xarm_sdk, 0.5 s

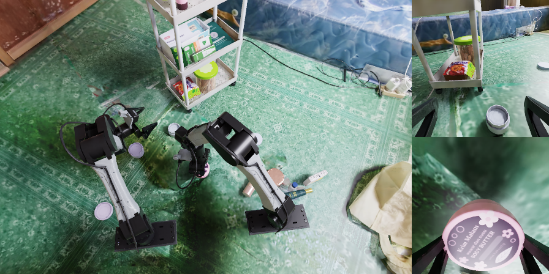R 269 17 73, -12 -3 -99, 94 -31 -11, 77. L 485 222 198, 56 -82 -10, -83 -55 -8, 97. Camera -114 14 1070, 47 -3 -88, -11 -99 -2
right.set_servo_cartesian([269.1, 16.7, 72.5, -173.9, 4.1, 72.0])
right.set_gripper_position(664)
left.set_servo_cartesian([484.8, 222.3, 197.7, -141.8, -83.0, -94.3])
left.set_gripper_position(843)

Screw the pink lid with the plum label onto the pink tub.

right.set_servo_cartesian([297.5, 38.3, 59.0, -179.0, 1.2, 70.5])
right.set_gripper_position(312)
left.set_servo_cartesian([474.1, 281.7, 191.1, -182.8, -83.9, -46.6])
left.set_gripper_position(850)
